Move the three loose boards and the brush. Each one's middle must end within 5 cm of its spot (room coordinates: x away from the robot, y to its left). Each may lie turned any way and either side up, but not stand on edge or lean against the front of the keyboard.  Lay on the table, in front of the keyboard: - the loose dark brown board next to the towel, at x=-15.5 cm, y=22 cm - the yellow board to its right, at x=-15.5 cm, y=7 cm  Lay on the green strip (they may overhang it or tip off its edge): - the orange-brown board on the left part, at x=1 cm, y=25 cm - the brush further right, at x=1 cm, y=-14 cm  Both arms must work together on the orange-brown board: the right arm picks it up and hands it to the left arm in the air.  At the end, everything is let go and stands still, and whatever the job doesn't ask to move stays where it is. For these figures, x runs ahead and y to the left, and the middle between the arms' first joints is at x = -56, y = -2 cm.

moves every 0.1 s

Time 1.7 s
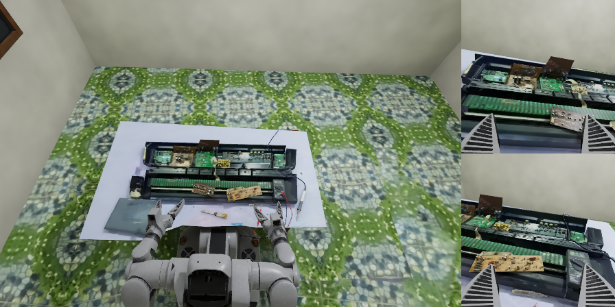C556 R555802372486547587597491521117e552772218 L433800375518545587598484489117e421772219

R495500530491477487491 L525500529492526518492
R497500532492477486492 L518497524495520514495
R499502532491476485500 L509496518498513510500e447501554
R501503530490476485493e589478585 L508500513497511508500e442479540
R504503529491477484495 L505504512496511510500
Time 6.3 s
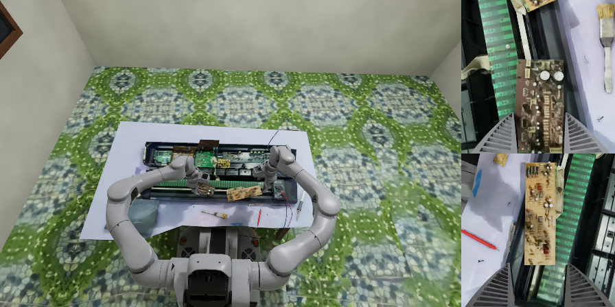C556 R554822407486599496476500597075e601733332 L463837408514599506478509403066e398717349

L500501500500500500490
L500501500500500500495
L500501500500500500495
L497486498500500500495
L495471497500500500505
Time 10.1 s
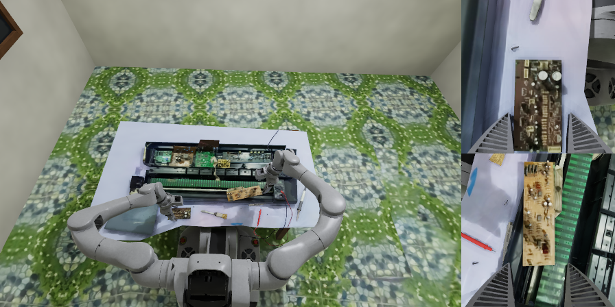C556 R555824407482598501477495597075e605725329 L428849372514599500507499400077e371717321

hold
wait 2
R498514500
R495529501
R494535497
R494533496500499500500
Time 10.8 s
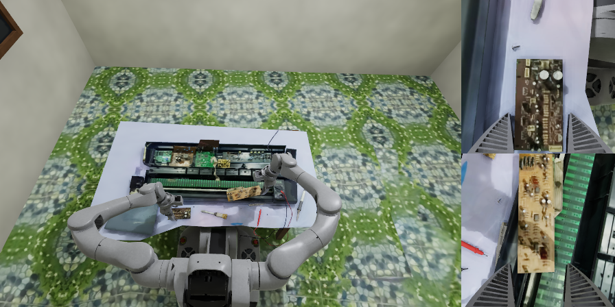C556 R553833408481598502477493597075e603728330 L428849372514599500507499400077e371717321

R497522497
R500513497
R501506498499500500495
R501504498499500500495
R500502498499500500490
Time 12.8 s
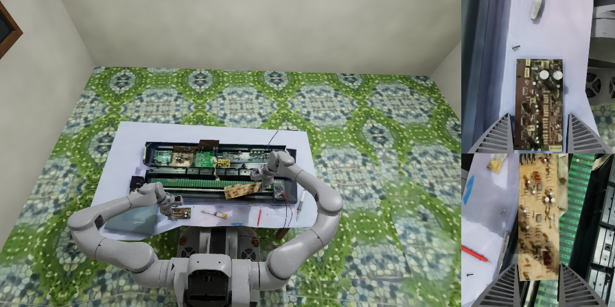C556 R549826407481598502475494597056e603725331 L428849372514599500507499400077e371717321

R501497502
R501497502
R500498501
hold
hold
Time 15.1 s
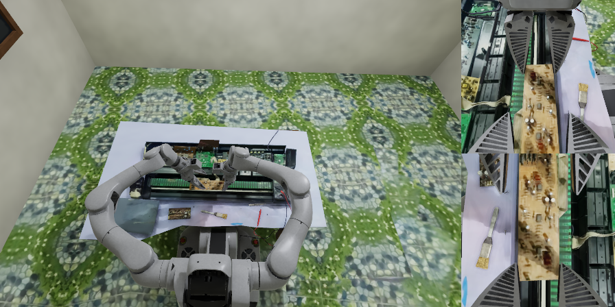C556 R499817405480598500500500600057e575724352 L473808405552585500499500400077e383711337

R500503500 L504501500500501496500
R500502500 L503499499
R500502500 L503499499
L503499499
L503499499
L502499499
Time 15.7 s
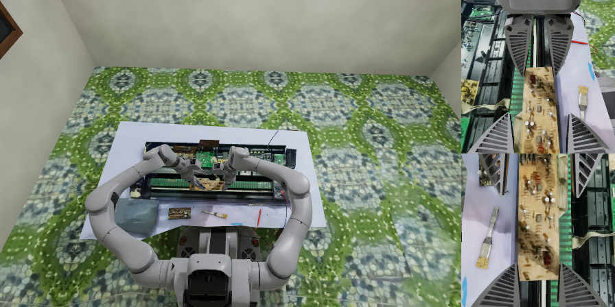C556 R499818405480598500501500600057e575725352 L473808405554584499498500400077e383712337

hold
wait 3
L506507500499499500500
L511514500
L514520499499499501500
L515523499
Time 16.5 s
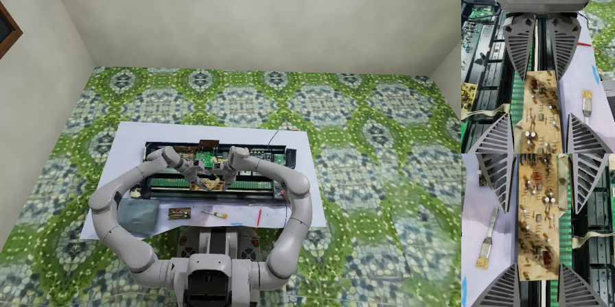C556 R499818405480598500501500600057e575725352 L478812406555584500499501400077e385714339

L512522498
L508519497
L503512498499499501495
L500506498499499501495
L499503499499499501490
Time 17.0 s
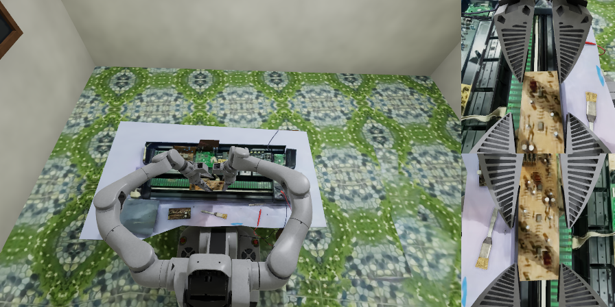C556 R499818405480598500501500600057e575725352 L482817405554584500500500400071e387717341

L499503499499500501490
L499503499499500501490
L498503499499500500490
L498501499500500500490
L498501500500500500490
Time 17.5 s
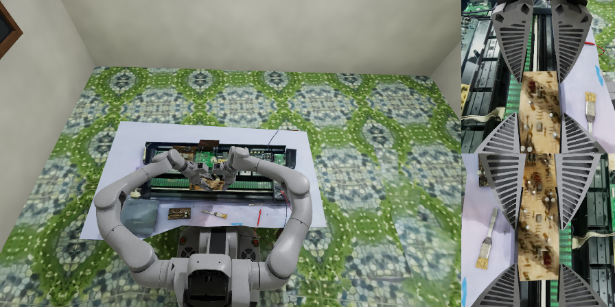C556 R499818405480598500501500600057e575725352 L482818405554584499500499400058e387717341

L499501500500500501495
L499501500500500500495
L499501500500500500495
L499501500500500500505
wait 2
R501500500500500499522
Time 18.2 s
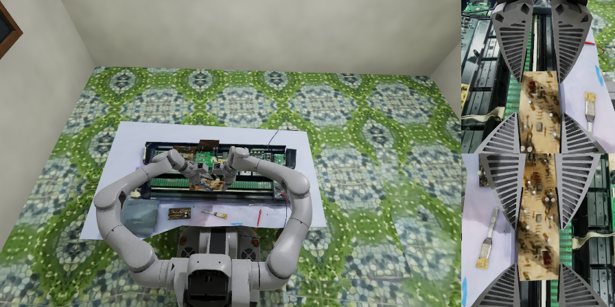C556 R499818405480598500501500600060e575725352 L482818405554584499500499400058e387717341

R501500500500500499522
R500500500500500500514
hold
hold
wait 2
R513496500 L488500503
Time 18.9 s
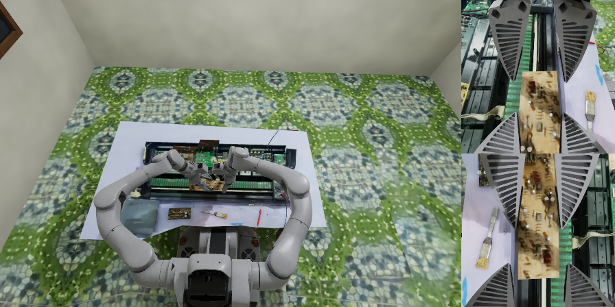C556 R500818405481598500501500600076e575725351 L481818405554584499500499400058e387717340

R525493499 L475502506501499500500
R512503482500504500495 L455505511502499500500
R493515464500507501495 L441506512503499500500
R478528451499509501490 L434507515503498500500
R472536449499509500490 L433507515503498500500
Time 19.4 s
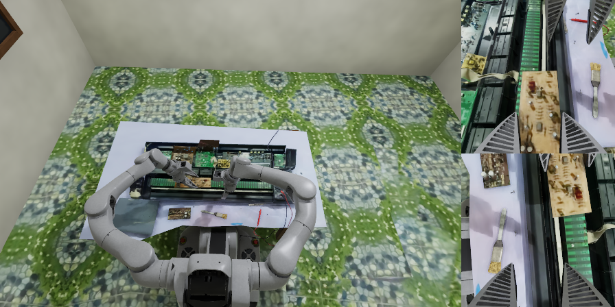C556 R498822394479598505512498599064e579731349 L456820411554584504501503400058e380718334

R474535453498507499490 L434509514503499500500
R478531457497504499490 L436511513503499500500e494511492
R479521469499504500490 L452521508e499515498
R479518474499504501490 L467532501
R484516479499503500490 L484531498
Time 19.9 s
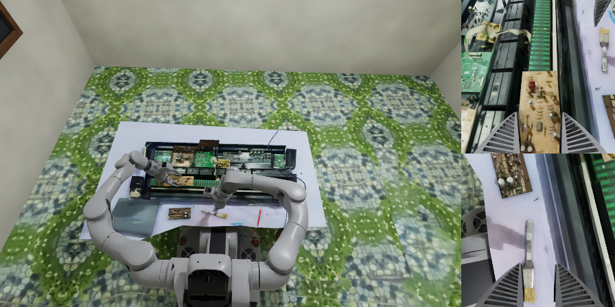C556 R487834377480598504520500598043e572743349 L432829416554584507503507400058e379722332

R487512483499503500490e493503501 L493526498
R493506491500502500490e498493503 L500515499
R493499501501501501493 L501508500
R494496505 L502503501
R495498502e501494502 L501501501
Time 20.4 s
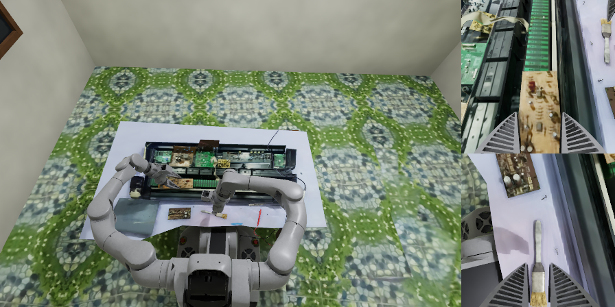C556 R486837373481598504522500597029e571742349 L431835416554584507502506400058e380725333

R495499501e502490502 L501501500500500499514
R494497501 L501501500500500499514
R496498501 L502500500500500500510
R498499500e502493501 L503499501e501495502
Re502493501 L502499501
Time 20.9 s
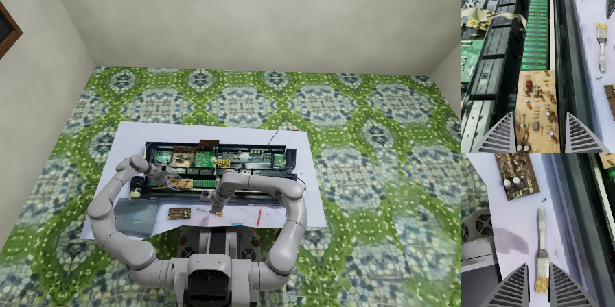C556 R484836374480598504523500597029e571740350 L430836415553584506502506400070e381725334

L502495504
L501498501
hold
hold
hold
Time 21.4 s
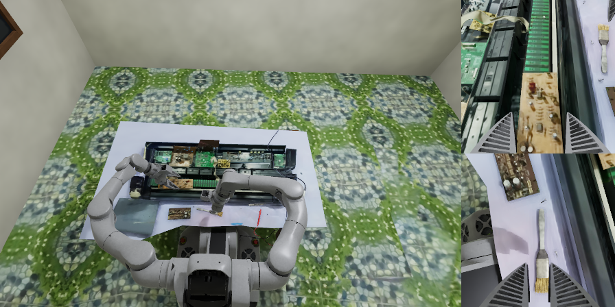C556 R484836374480598504523500597029e571739350 L431835416554584507503506400070e381725334

hold
hold
R490505504
R480509509
R477519510501499500500
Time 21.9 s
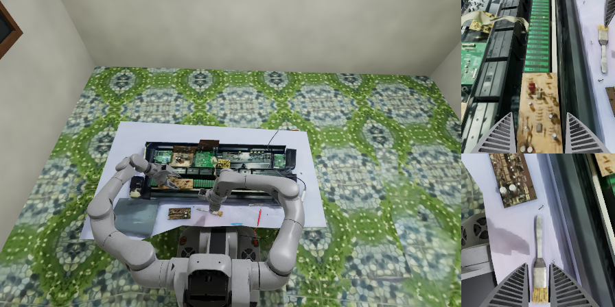C556 R480838376480598505523500597029e567739351 L431835416554584507502506400070e381724334

R479529506e480501504
R487522501e488494504
R489511506
R493513505
R497514502
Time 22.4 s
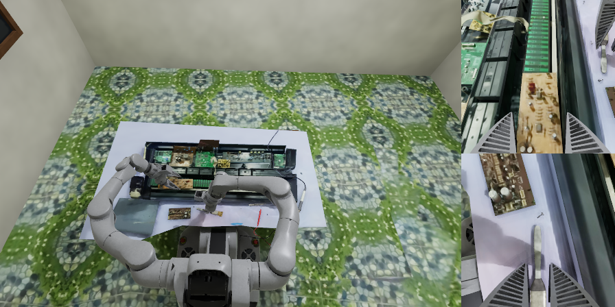C556 R475848378480598505522500598029e561740353 L431835416554584507502506400070e381724334

R498510499e498496501
R499505499500500500495e500494502
R498499503500500501495
R499499502500500501490
R501500503501500500490
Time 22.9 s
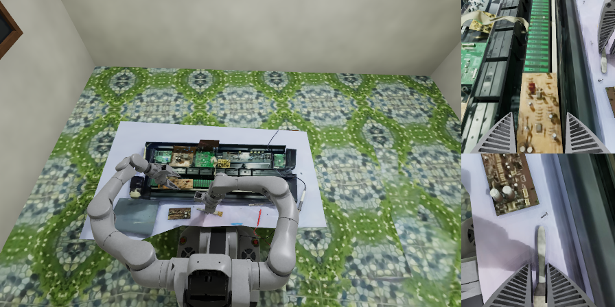C556 R474850377479598504522501598017e560739353 L431835416554584507502506400070e381724334

R502500503501500500491
R502500502501500500494
R501500502500500500495
R500500501500500500495
R500500501500500500495
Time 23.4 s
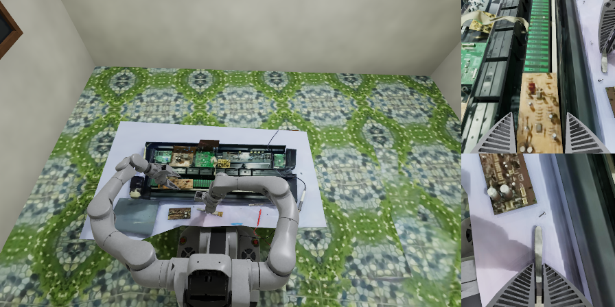C556 R474850377479598504522501598009e561739353 L431835416554584507502506400070e381724334

R500500500500500500495
R500489500500500500505
R500478500
R501464502
R505457504
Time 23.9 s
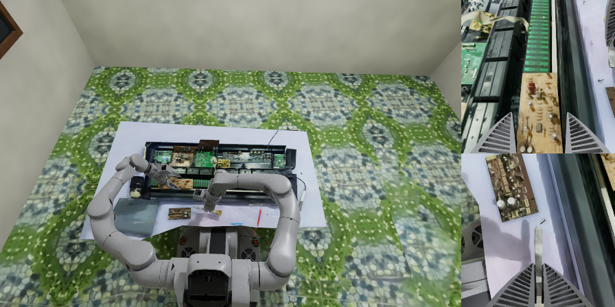C556 R473840377478598504522501598009e561734354 L431835416554584507502506400070e381724334

R505462507e500467506
R506470508e499468505
R502482506
R498492502
R499500498
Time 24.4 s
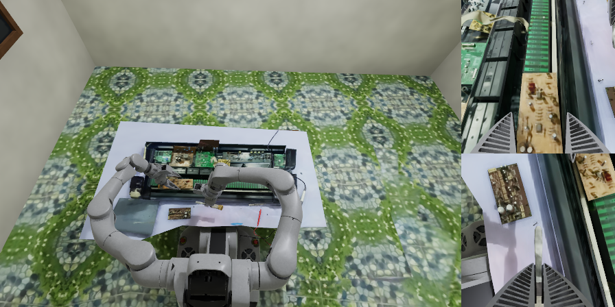C556 R475830380480598505522500598009e562725355 L431835416554584507502506400070e381724334

R499500497
R499500498
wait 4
R512499508500499500500 L500493500
R524497517501497500500 L500486500
R542495533503496499500 L497473499500500500505
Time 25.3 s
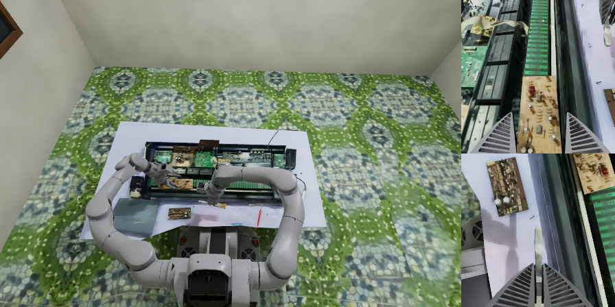C556 R481830384480598504518500598009e566723354 L431832415554584506502506400071e379722333

R552493541503496500500 L495463498500500500505
R557491546503496500500 L489456494500499500520
R557490547503496500500 L484456488500499500518
R556490548503495501500 L479462484500499500530
R556490548504495501500 L477468482500499500522
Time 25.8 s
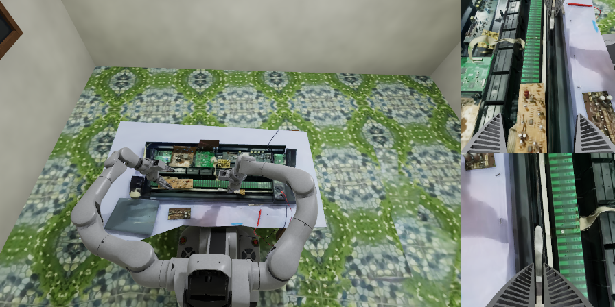C556 R509828404480598505509496600009e581717349 L425813409554584506501506400104e373715324

R544500545503497501500 L481478486500499500521
R531511542502498500500e503518498 L487484490500499500512
R515521527e496524502 L494491495500499500506
R504527509 L497495499
R499519501 L499498501
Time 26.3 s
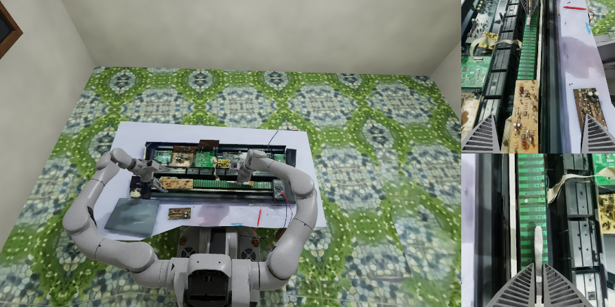C556 R520834418480598507506494600009e583722348 L421808406554584506502506400118e370712318

R498510501 Le501493502
R499504501 Le501493502
R499502501 L499493506
R499501501501500501520 L499499502
R499501501501500501520 L499505497
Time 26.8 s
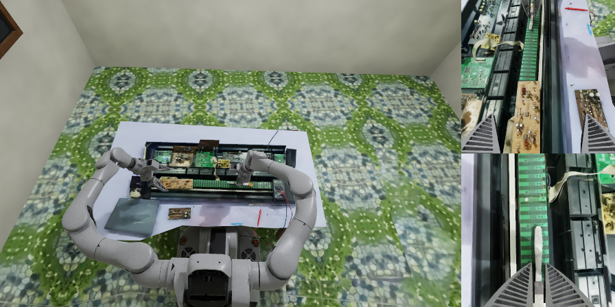C556 R520836418480598507506494600020e583723348 L421807406554584507502506400118e370711319

R500501501500500500514 L499503498
hold
hold
hold
hold
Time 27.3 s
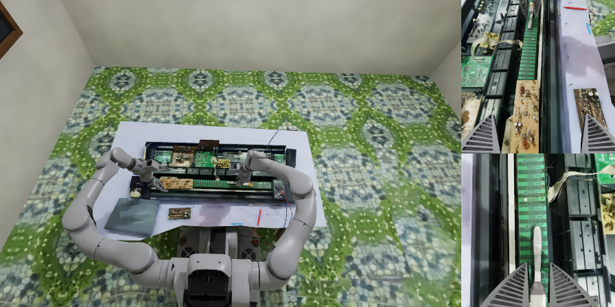C556 R520836418480598507506494600028e583723348 L421808406554584506502506400118e370710319

R500485501
R499471502500501500500
R494465515502514503511
R491469524503526506511
R493487526503532506516
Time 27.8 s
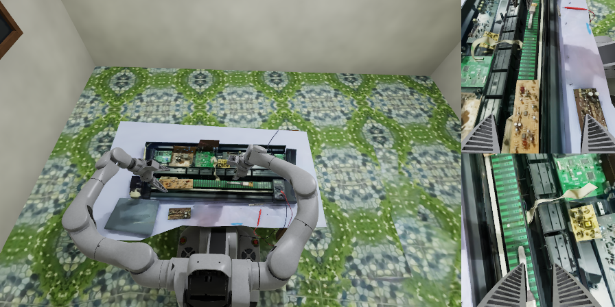C556 R514822425474595516528491596039e582722348 L421808406554584506502506400118e370710319

R494504522502533506512
R496515517501531506516e492539500
R496518515501529506511e491541498
R498523510499529505514
R495521510499528505510
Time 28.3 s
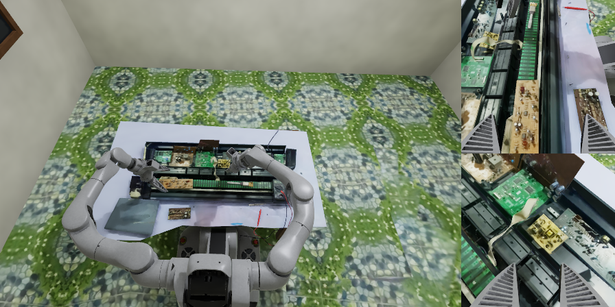C556 R508824438476590536574493567062e578736348 L421808406554584506502506400118e370710319

R490519513500528506516
R487518517501530508512
R484515520502531508517
R483515520503531508512
R483512515502524507511
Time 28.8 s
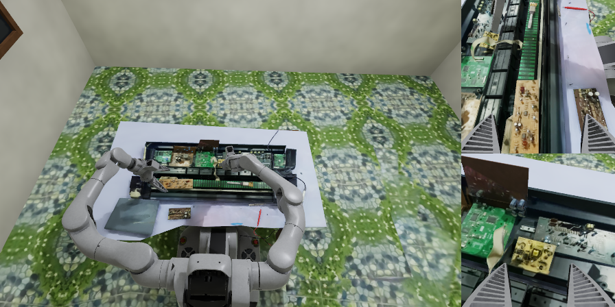C556 R503829449487585551598503520086e569750347 L421808406554584506502506400118e370710319

R486510509501518506506
R493505504500509503500
R496504499
R499502499
hold
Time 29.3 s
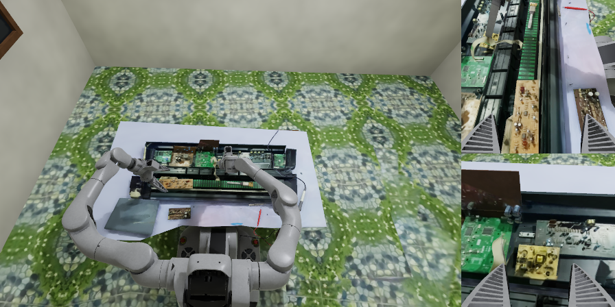C556 R500831451490584553599506509090e564754347 L421808406554584506502506400118e370710319

hold
hold
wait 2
R499509506
R498518512
R496526516
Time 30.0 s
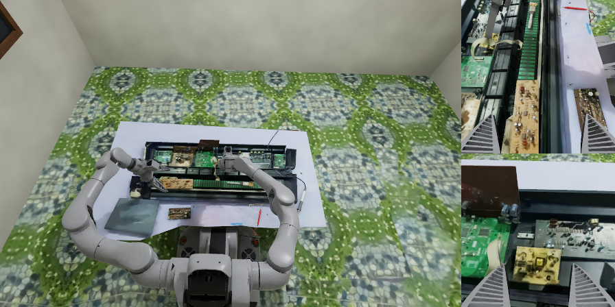C556 R500836454490585552599507508090e560754347 L421808406554584506502506400118e370710319

R494529519
R495517512
R496510508
R497510509
R498508507
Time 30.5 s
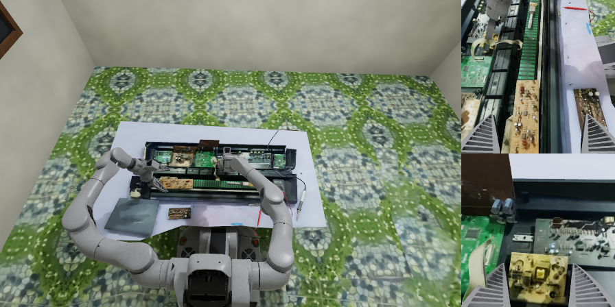C556 R499845459490585552599507508090e551755348 L421808406554584506502506400118e370710319

R497503505
R499500503501499499495
R500499502501499499495
R500498502501499499490
R501499502500499500490
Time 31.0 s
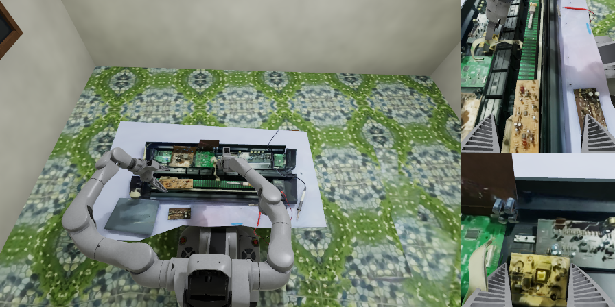C556 R498846460490585552599507509083e549755348 L421808406554584506502506400118e370710319

R501499502500499500490
R502499501500499499490
R500499500500499499505
hold
R501489499
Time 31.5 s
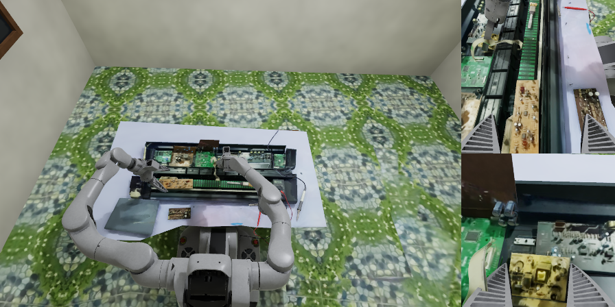C556 R498845461490585552599506509083e549754348 L421808406554584506502506400118e370710319

R501479499
R505464501
R508456502
R509461503
R508469503
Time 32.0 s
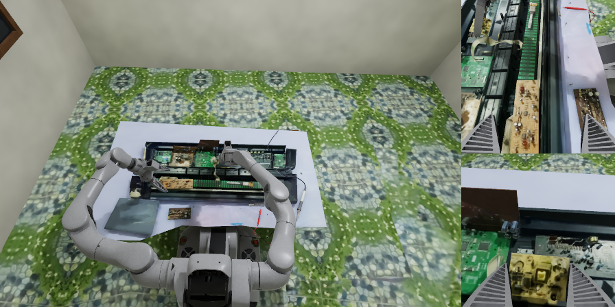C556 R500829461490585552599506510083e555749350 L421808406554584506502506400118e370710319

R505483501
R502493501
hold
hold
R495499487
R491499474498500500500
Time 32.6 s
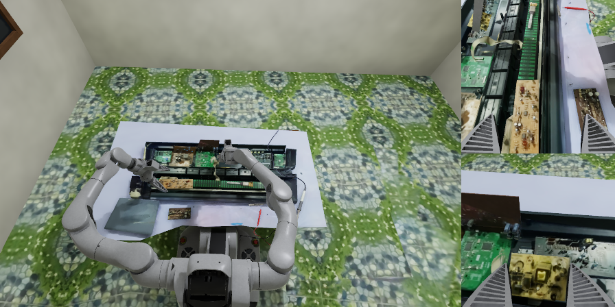C556 R500826458490585552599505510083e558748350 L421808406554584506502506400118e370710319

R484502456497501501500
R481502446497502501500
R479504442497501501500
R481503445497501500500
R482487454499502501500
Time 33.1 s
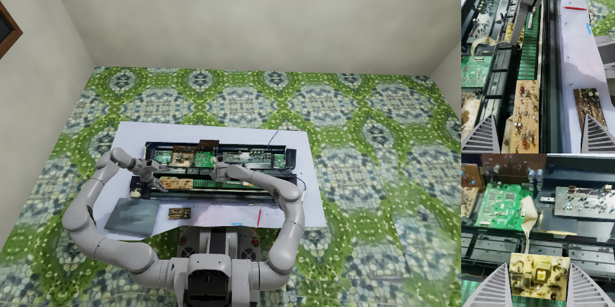C556 R490831428491589544599505510083e569744349 L421808406554584506502506400118e370710319

R478483453500502501500
R476487449500502500500e496448512
R473488447499501500500e486453512
R471488446499500501500
R472492444499500501500
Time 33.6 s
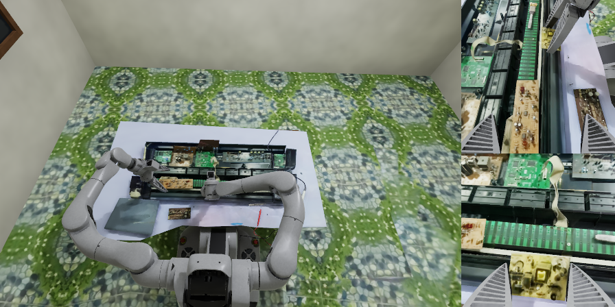C556 R478828399492591540599505509083e566724354 L421808406554584506502506400118e370710319

R475497441498501500500e470473507
R475499441498500500500e464476506
R480513456499500501500
R486529470499500500500
R493539483
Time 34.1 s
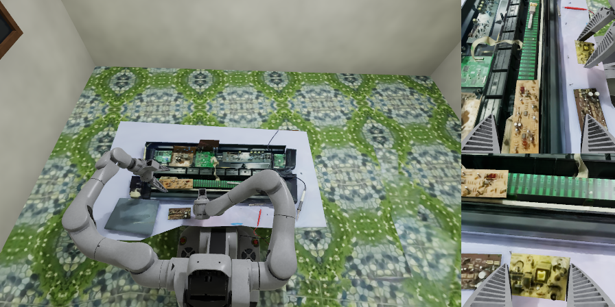C556 R470835376492593537599505509083e553720356 L421808406554584506502506400118e370710319

R496541491e483516500
R498534497e486509499
R497525500
R498515500
R499508500
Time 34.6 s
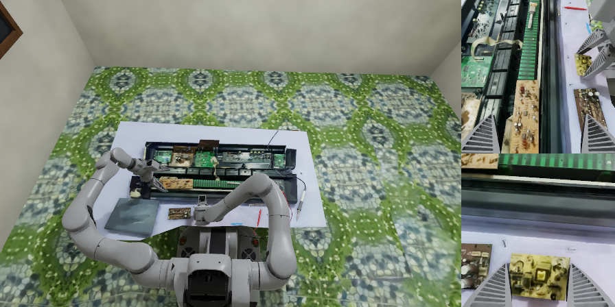C556 R470848374493593536599504509083e548726356 L421808406554584506502506400118e370710319

R498503502
R499502502e497497500
R499501502501501501514e497496500
R499499503501501501514
R499499503501501501510
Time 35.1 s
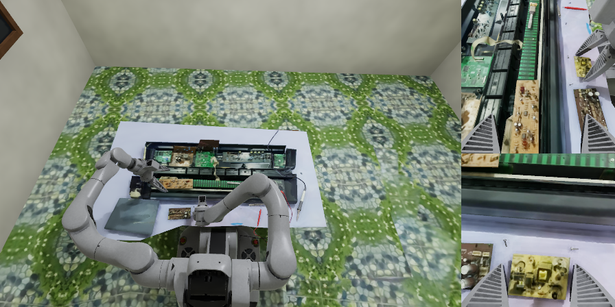C556 R469849374492593536599505509094e547725356 L421808406554584506502506400118e370710319

R500500503
R500500502
hold
hold
hold
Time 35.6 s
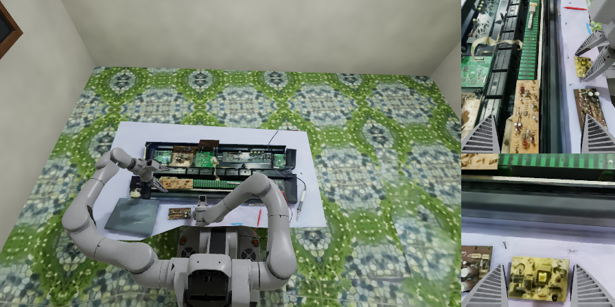C556 R469849375492593537600506508095e548724356 L421808406554584506502506400118e370710319

hold
R501486500
R501473499
R507452500500500500515
R514441499500500500515
R516449500500500500519
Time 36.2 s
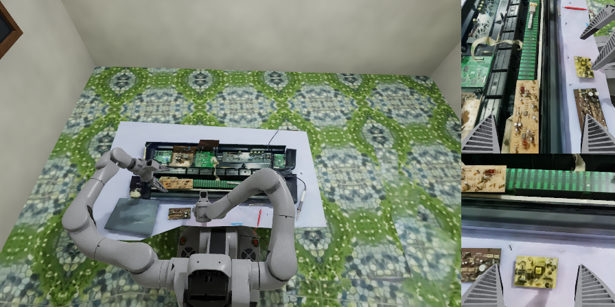C556 R472831374491593537600506507111e553714356 L421808406554584506502506400118e370710319

R516463500500499499513
R510481499500499499507
R503492499
R501498498
hold
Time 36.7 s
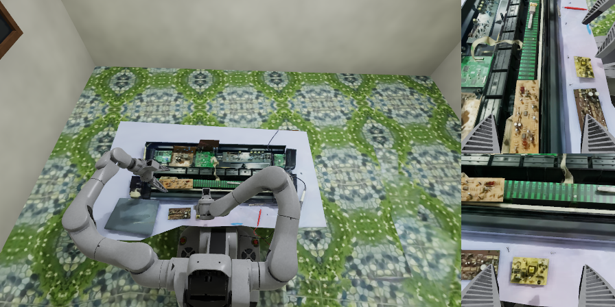C556 R475824374492593537600506508119e557708356 L421808406554584506502506400118e370710319

hold
hold
hold
hold
hold
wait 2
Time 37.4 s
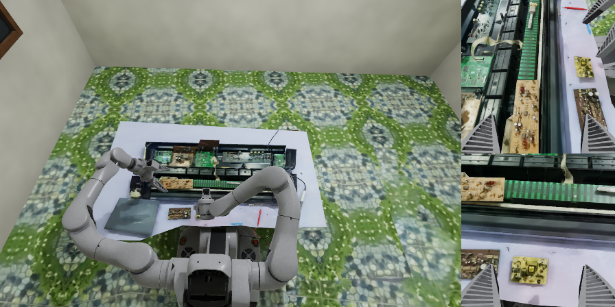C556 R475824374492593537600506508119e558708356 L421808406554584506502506400118e370710319

hold
hold
hold
hold
hold
